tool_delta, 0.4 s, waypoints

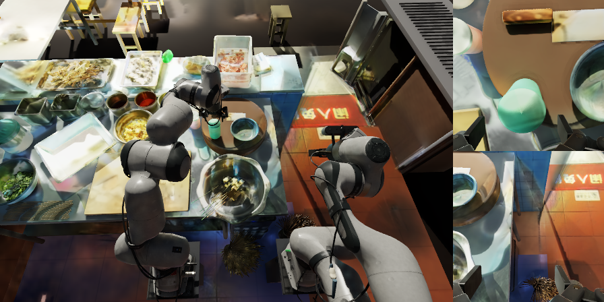R 396 858 482, -2 88 48, 100 2 1, 89. L -71 1025 780, 0 100 0, 100 0 -6, 89. Camera 1249, 0 87 50, 100 0 0

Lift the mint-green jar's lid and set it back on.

L501498573500501499500
